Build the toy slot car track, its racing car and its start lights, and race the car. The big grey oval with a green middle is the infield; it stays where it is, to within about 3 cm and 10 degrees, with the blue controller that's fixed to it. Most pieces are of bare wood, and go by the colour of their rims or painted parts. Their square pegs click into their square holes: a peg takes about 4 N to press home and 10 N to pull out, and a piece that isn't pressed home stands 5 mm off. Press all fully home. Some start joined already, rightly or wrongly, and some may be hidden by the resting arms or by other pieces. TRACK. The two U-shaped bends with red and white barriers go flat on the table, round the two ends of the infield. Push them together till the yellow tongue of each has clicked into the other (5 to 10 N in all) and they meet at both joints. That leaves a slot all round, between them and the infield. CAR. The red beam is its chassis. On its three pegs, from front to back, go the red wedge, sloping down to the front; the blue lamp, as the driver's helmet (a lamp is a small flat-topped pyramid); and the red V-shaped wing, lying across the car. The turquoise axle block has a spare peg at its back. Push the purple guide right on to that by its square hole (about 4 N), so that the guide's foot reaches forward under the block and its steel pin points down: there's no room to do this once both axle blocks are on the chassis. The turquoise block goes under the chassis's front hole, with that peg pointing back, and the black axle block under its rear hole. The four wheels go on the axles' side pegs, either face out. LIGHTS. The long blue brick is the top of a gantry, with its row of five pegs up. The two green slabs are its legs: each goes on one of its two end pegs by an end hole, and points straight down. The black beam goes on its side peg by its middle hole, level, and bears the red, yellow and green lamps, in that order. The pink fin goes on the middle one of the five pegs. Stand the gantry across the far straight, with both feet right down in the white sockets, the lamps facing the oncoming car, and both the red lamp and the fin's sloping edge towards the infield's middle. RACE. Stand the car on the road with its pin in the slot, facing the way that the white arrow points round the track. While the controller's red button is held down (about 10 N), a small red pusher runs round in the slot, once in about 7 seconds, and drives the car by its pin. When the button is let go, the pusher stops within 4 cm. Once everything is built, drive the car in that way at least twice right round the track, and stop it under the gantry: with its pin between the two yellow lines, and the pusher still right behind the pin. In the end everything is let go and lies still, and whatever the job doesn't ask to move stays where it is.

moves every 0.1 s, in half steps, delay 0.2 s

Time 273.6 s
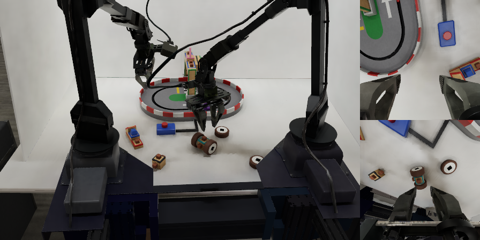C533 R522654480504600496579500561036 L469634518508598519508480598059

R494532496508486505500
R500526498502494500500
R502516498
R502510498
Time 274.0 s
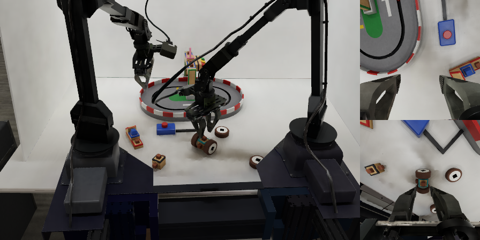C533 R520658479500600502572499570036 L469634518508598519507480598059

R502506498
R502506498
R502506498
R502506498
R502504498
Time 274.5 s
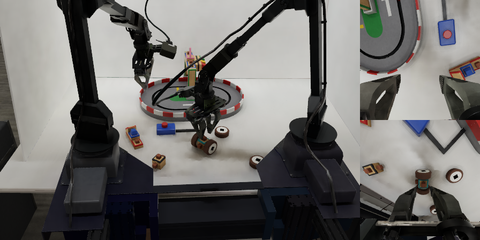C533 R520659479501600502571498570036 L468634518508598519507480598059

hold
hold
hold
hold
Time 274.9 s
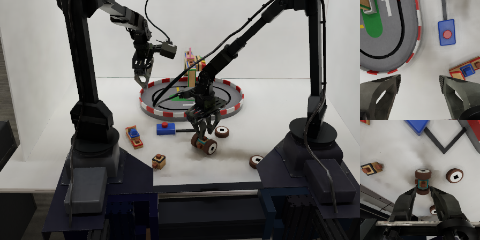C533 R520659478501600502571498571036 L468634518508598519507480598059

R496512502502500500500
R494522502504500498500
R496526502
R496522504
R498514504
R498506502
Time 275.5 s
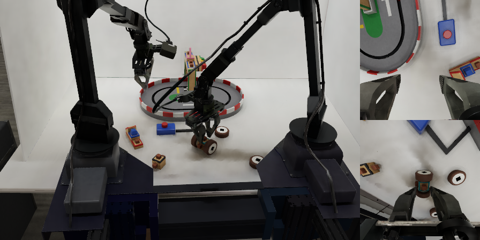C533 R520663478502600503570496572036 L468634518508598519507480598059

hold
hold
hold
R498498504
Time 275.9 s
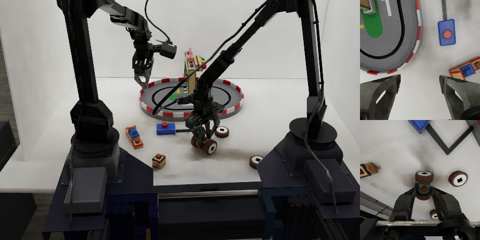C533 R520664478502600504570496571036 L468634518508598519507480598059

R500498502500502500464
R498498502500500500463
R498498502500500500478
R500500502500500500488
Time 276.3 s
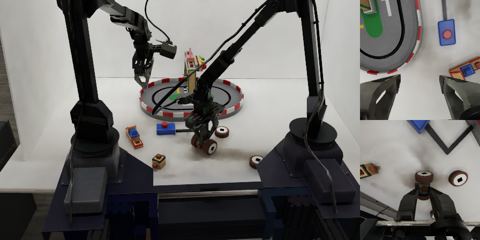C533 R520664478502600504570496571018 L468634518508598519507480598059

R500500502500500500488
R498500502500500502488
hold
hold
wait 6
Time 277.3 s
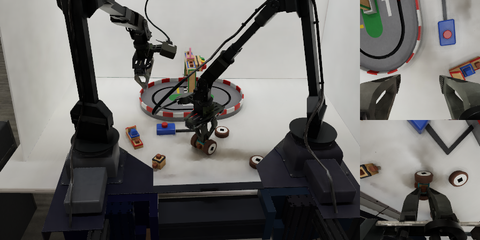C533 R520664478501600504570496571013 L468634518508598519507480598059

hold
R500480498
R500460500
R511436517500508500490
R519420538502516500490
R545426573500532500490
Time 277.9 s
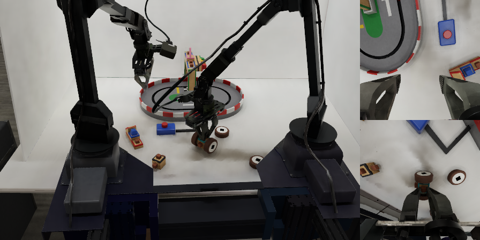C533 R520661479502600503571496571013 L468634518508598519507480598059

R561436599500544502490
R572452618500552502490
R571460624500552500490
R561468629502548500490
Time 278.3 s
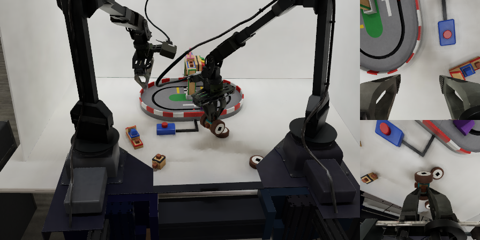C533 R531650494503600502586496551013 L468634518508598519507480598059

R554476632500548500490
R534488635500542500490
R518490638500538500490
R493506620502528500490
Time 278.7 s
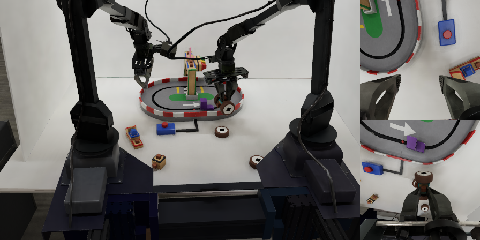C533 R541645518504600502597496525013 L468634518508598519507480598059

R474516602502520500490
R467530564502510502490
R469540534
R473536514
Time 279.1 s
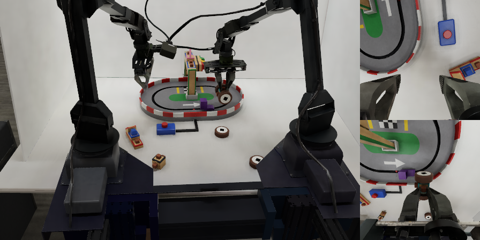C533 R540648535504600501599496512013 L468634518508598519507480598059

R475526506
R478510502
R482500499
R486492501
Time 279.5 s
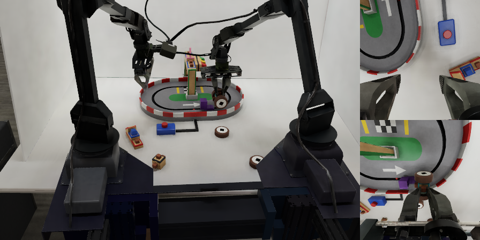C533 R537655538504600501599496510013 L468634518508598519507480598059

R488492501
R488492499
R488492499
R490492501
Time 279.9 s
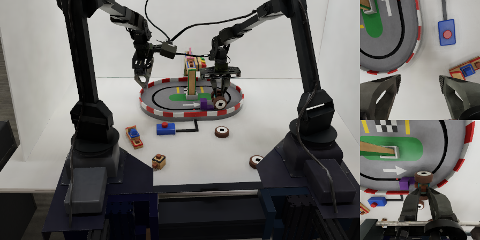C533 R537656538503600501599496510013 L468634518508598519507480598059

R494494502
R498496500
hold
hold
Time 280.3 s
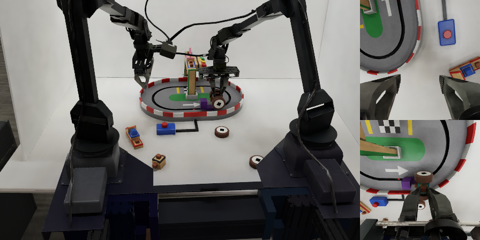C533 R535655538503600502599497510013 L468634518508598519507480598059

hold
hold
R498496500
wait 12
R492506497500502502490
R486512495498502506490
R486518493498500506490
R488522493
R497522492
R501522492
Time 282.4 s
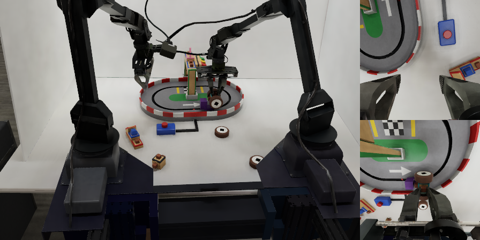C533 R533655538500600503600500508013 L468634518508598519507480598059

R503522490
R505522490
R505522488
R505522490
R505518492
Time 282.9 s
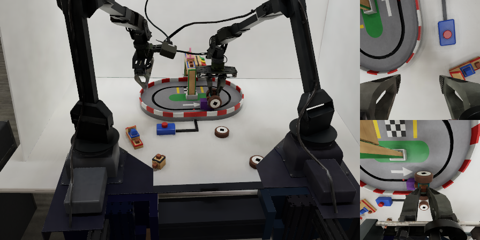C533 R532655538499600503600501509013 L468634518508598519507480598059

R502510494
R500504498
hold
hold
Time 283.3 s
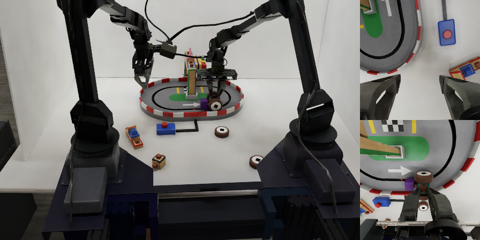C533 R533658537500600501600500509013 L468634518508598519507480598059

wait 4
R496502500
R492502497500502500490
R486502497
R484500501
R484498501
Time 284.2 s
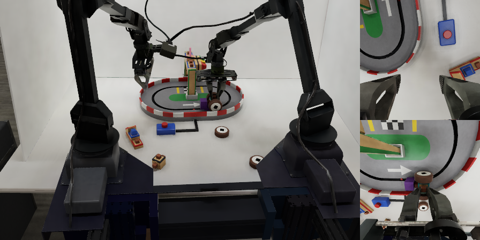C533 R532658536500600501600500510013 L468634518508598519507480598059

R482498505
R484496505
R488494505
R490496503
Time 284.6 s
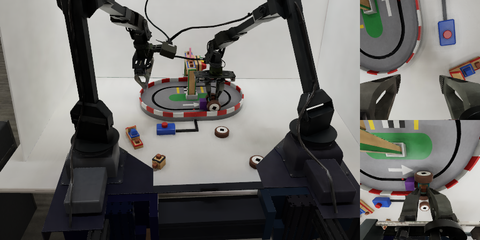C533 R531659536501600501600499509013 L468634518508598519507480598059

R492496503
R492496503
R492496503
R492496503
R498498504
R500496504
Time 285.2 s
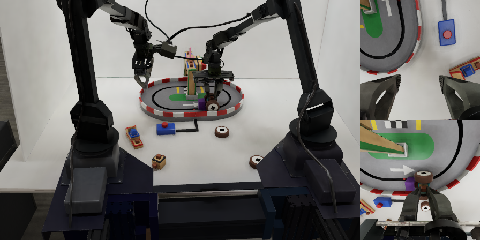C533 R530659536500600501600500509013 L468634518508598519507480598059

R500496502
R502500502
hold
L512512497492502493460
L523526494485504485460
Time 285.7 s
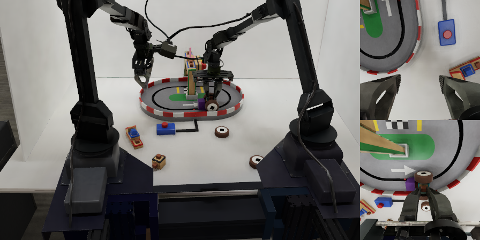C533 R529659536500600501600500509013 L468634518508598519507480598059

L551550488472506470460
L571562487465506457474
L595570493460504439488
L612568500461502427500
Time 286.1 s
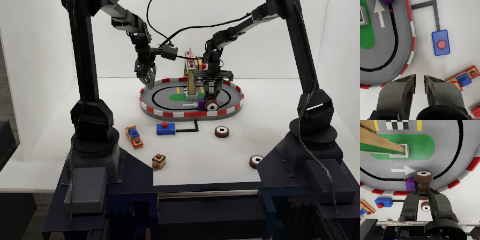C533 R529659536500600501600500509013 L474640516520598508510490599006

L613564522470494418500
L611558540478486414500
L592552565490474419500
L574548580497468426500
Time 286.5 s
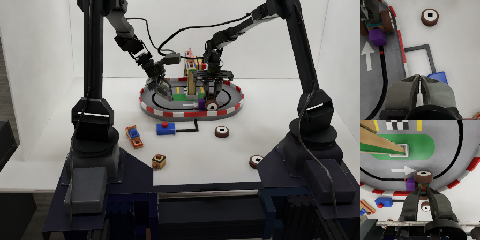C533 R529659536500600501600500509013 L494653517559580489513505599000

L552544580504466442500
L539538575507468454500
L534530557506476472500
L535522539503486482500
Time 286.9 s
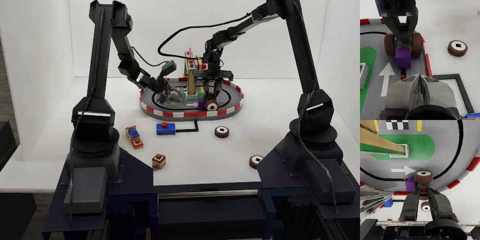C533 R529659536500600501600500509013 L508664532588547503496502600000

L535514521503494490500
L537508509
L526502502
L516498501
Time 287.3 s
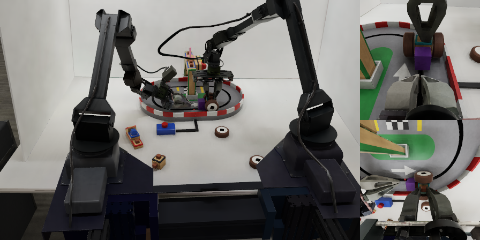C533 R529659536500600501600500509013 L511668537591541510489501599000

L508494499
L508492499
L508494499
L508492499
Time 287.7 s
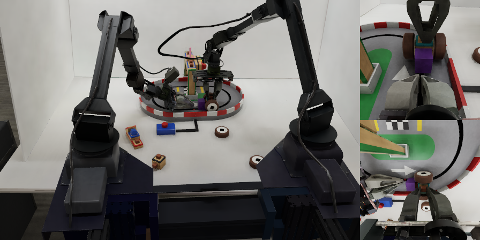C533 R529659536500600501600500509013 L513668538591541510489501599000

L506492496
L504494496
L502494500
hold
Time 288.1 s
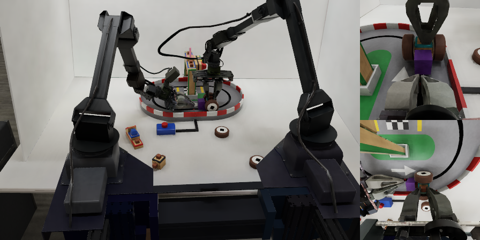C533 R529659536500600501600500509013 L514668537591540510489501599000

L500496502
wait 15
L506498500
R502502500 L514498499
L518496499
R502502500 L518498499
R498502502 L514498501
R496502498 L514498503
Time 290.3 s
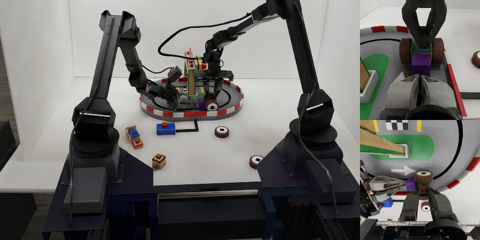C533 R529659536500600501600500509013 L516667537591540509490500599000

R492502497 L514500499500502500500
R490502497 L516498499
R486500495502498500490 L518498497
R482500495502496500490 L518498495500504500500
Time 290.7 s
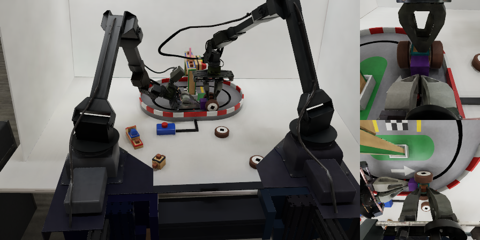C533 R529659537500600501600500509013 L519667536591540509490500600000

R477500492 L521498493
R473500490502494502490 L525496490500506498500
R473500488500494502490 L523500488
R471498490502494502490 L523498488500506498500
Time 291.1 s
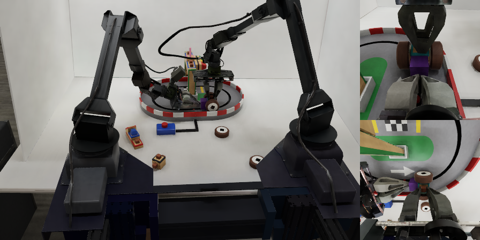C533 R530659537500600502600499509013 L519667537591540509490500599000

R473500488500494502490 L525498490
R475500488 L523500488
R471500488500494502490 L523498488500506498500
R471500488500494502490 L525498490
R471502488 L523500488
R473500488 L521500487
R473500488 L523500488
R486502495500498502490 L510500495500502500500
R500502502500500500490 L498502502500500500500
R500504502 L498502500
R498508498 L496504500
R496506500 L496504502
R498504500
R498504500 L498504500
R498504500 L498504500
R498504500
L498504500
L498504500
hold
L498504500
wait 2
L500504498
hold
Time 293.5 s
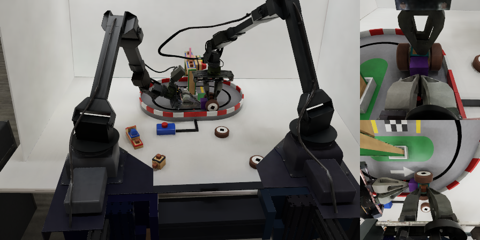C533 R529659537501600502600499509013 L519667537591540509490500600000

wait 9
R500502500500500500519
R498502498500500500519
R500500500500500500514
R508500503
R510498505
R510498505
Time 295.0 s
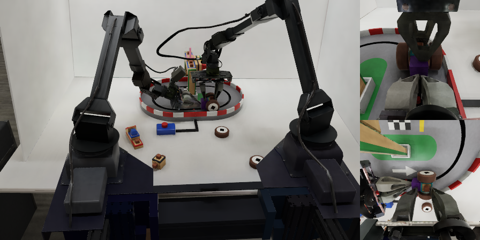C533 R528659536500600502600500510030 L519667537591540509491500600000

R508498505
R506488504 L480490497
R504478500 L462478493
R500462502 L441458488492496503500
R496448504 L424440490484492505500
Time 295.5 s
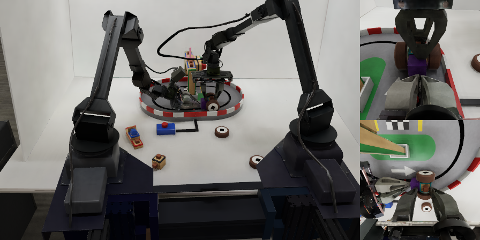C533 R529659536501600501600499509030 L519667536591540508491501600000

R486438493506496502500 L401440477457486513540
R479434482508494505500 L382452463434480521540
R470436470508490505500 L371466454424472529540
R467444455506488504500 L373476449423470532535
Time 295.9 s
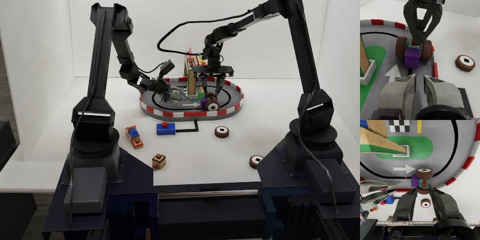C533 R529653536501600501600499510030 L506660531589546504485521597021

R473454456504490504500 L376486443425468537522
R477460456504490504500 L378490441427466539509
R483468463504492504500 L380492437431462541500
R485474465504492502500 L380494435433458543500
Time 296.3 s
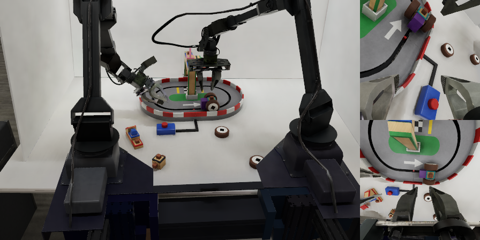C533 R524644531498600505599501516030 L484657521578562493459560569065

R488480473504494502500 L383496431437456545500
R492484477 L383500427438454548500
R495490486 L387500424440452552500
R499492490 L389502422442450554500
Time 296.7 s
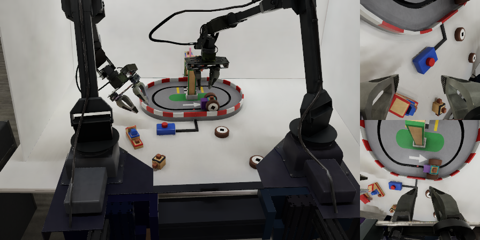C533 R521641526496600506598502520030 L465656509564575481429566524065

R499494492 L392504420448448554500
R500494494 L394508416452448557500
R498496494 L404512419458450555500
R498494494 L415518422462454553500
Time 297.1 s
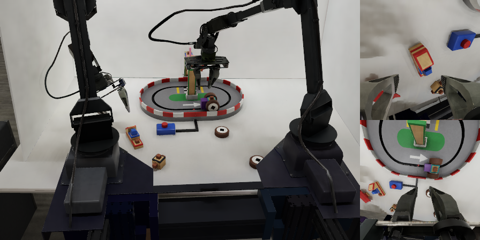C533 R521640525496600506598503520030 L445656493544584468411535470065

R498498494 L437532433473464542500
R498500496 L454542444482472533500
L475542460489486519500
L490540469493494510500
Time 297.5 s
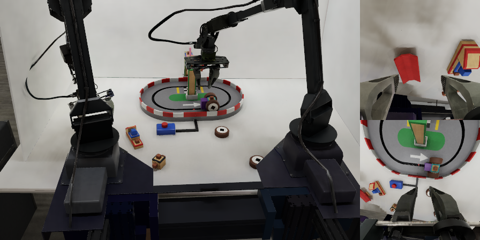C533 R521639524496600507598503520030 L434661482529587461416503445065

L497528482
L499516488
L497510490
L497506492
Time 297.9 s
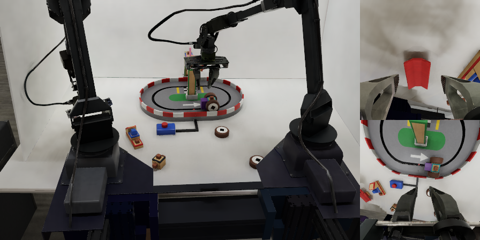C533 R521640524496600507598503520030 L433665479527587460418499443065

L497506492
L497506492
L496506496
L498502496
